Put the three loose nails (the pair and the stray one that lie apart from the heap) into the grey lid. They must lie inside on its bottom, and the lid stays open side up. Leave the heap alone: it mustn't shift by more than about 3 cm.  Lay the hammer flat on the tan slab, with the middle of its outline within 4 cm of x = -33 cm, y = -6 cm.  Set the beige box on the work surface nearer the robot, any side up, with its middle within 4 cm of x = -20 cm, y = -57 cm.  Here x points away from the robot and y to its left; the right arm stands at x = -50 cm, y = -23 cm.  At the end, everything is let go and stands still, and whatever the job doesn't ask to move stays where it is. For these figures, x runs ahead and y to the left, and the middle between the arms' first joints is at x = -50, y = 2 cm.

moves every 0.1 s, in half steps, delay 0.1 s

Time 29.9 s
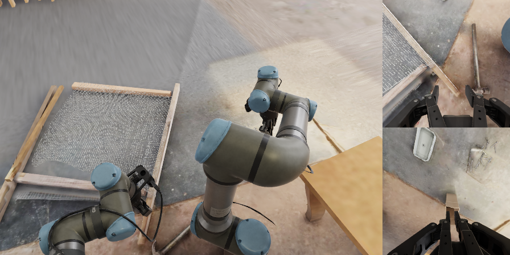C549 R585728436519597483560502580014 L456728356519597517567500426060

R463622542508456521500
R451638544511448525500
R446638537512446526500
R446624526512450521500
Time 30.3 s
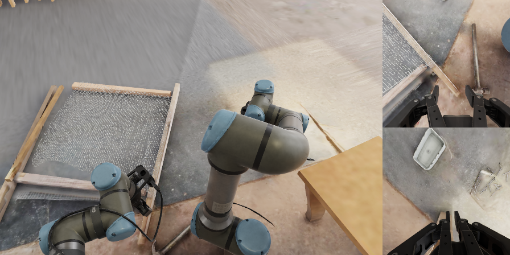C549 R578750443509599493535503594014 L456728356519597517567500426060

R453598516510458516500
R468562507507472510500
R483528503502486505500
R493508501
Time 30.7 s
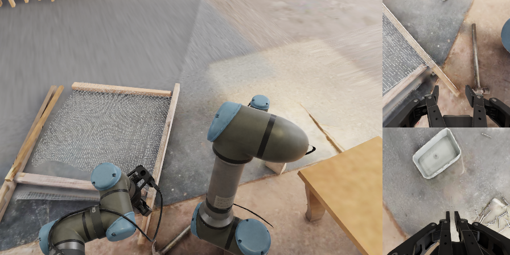C549 R571766446500600500512500599014 L456728356519597517567500426060

hold
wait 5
R497506501
R496510500500502500500
R495512502
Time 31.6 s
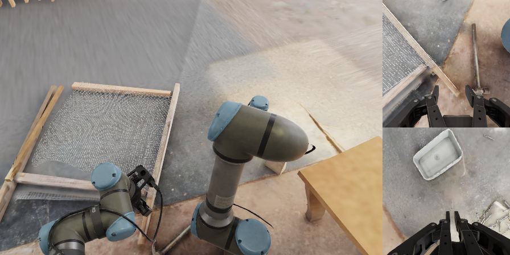C549 R570767446500600500511500599014 L456728356519597517567500426060

R494512499500504500500
R494512499
R494510499
R494510499
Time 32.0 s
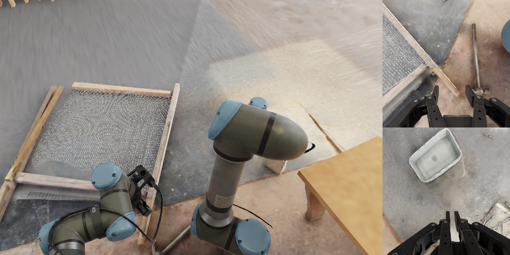C549 R569769447500600500512500599014 L456728356519597517567500426060

R494508499
R496508498
R496506498500502500500
R496508498
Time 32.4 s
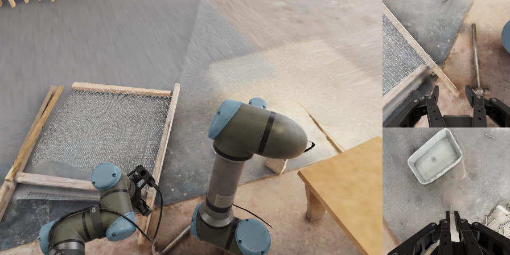C549 R568770447500600500513500599014 L456728356519597517567500426060

R496506500
R496506498
R496506498
R498506499
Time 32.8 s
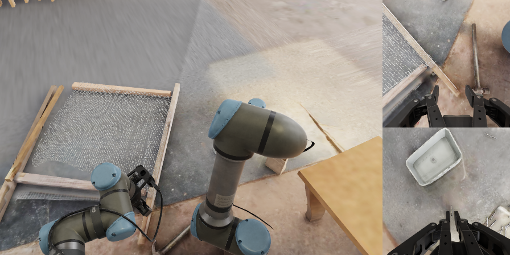C549 R567771447500600500513500599014 L456728356519597517567500426060

R496506500
R498504499500502500500
R498506499
R501506498
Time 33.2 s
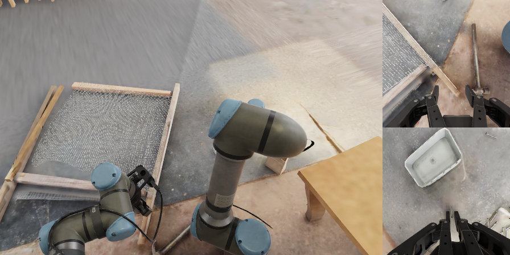C549 R567771447500600500514500599014 L456728356519597517567500426060

R499506497
R499504497
R501506498
R501504498
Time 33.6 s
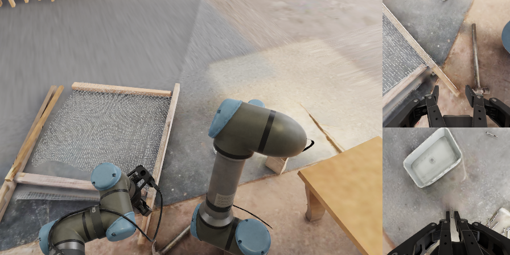C549 R567772447500600500514500599014 L456728356519597517567500426060

hold
R500500500
R500500500
hold
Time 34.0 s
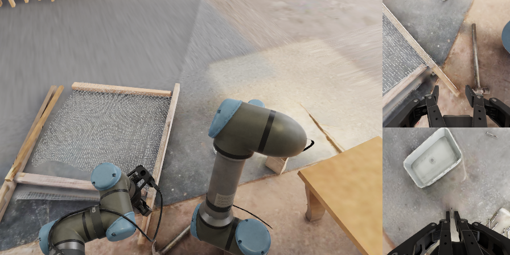C549 R567772447500600500514500599014 L456728356519597517567500426060

hold
hold
R499500497
R500502496
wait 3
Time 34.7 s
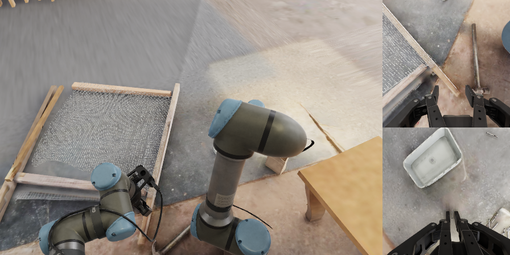C549 R567772447500600501514499599014 L456728356519597517567500426060

hold
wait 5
R501502498498500499486
R501502498498500499486
R501500498500500500487
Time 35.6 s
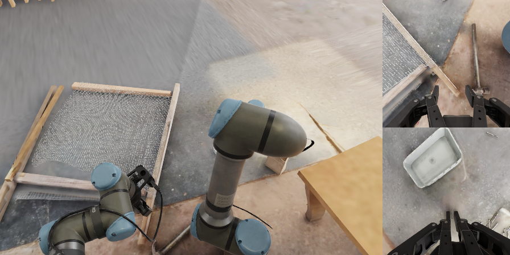C549 R567772447500600500514500599007 L456728356519597517567500426060

R502498501
hold
hold
hold
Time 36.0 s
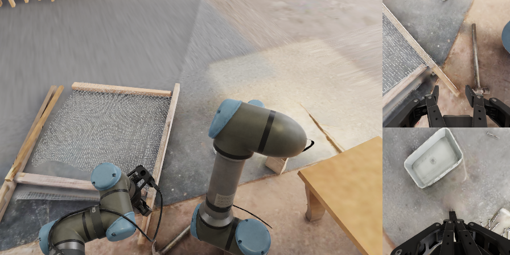C549 R567772447500600501514499599001 L456728356519597517567500426060

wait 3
R491462500
R480424500
R448406502500488500499
R423422504500476500499
R441456504500480500499
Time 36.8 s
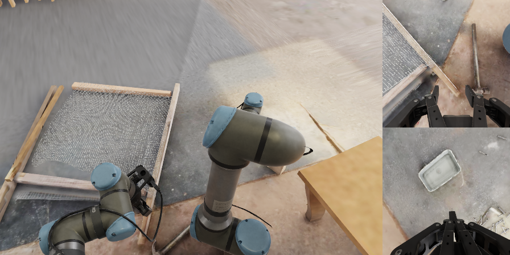C549 R561760446500600500510500599001 L456728356519597517567500426060

R476482504500492500499
hold
hold
hold
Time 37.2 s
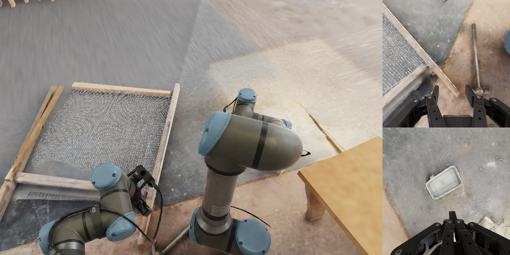C549 R556756447500600500504500600001 L456728356519597517567500426060

hold
R477506502500486500499
R425522505500452500499
R379536504500422500499
R386536498500428500499
R440520496500462500499
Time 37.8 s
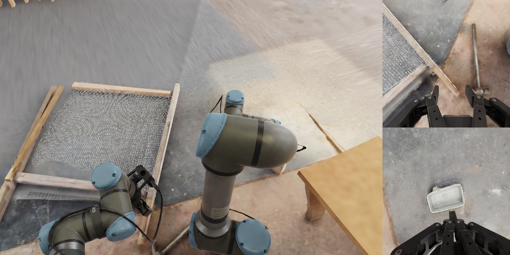C549 R541760448500600500473500596001 L456728356519597517567500426060

R484506497500490500499
hold
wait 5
R500512500500496500499
R498524499500494500499
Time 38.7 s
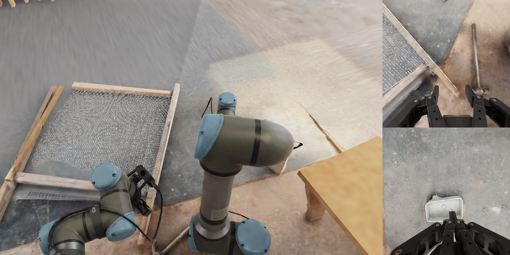C549 R537762447500600500463500593001 L456728356519597517567500426060

R498534499500492500499
R498534499500492500499
R498534499500490500499
R498524499500494500514
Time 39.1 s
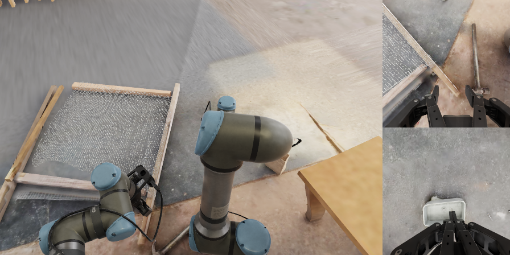C549 R536767447500600500458500591001 L456728356519597517567500426060

R498512499
R498502499500500500506
R498500499500500500494
R500498500500500500494
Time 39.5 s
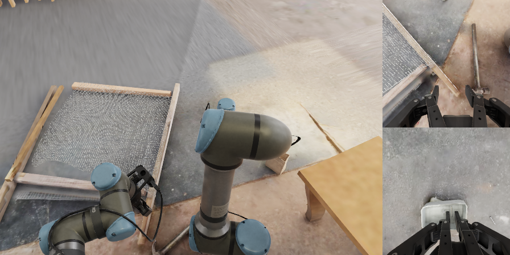C549 R536770447500600500456500590011 L456728356519597517567500426060

hold
R499474502
R499450502
R494426541502488501506
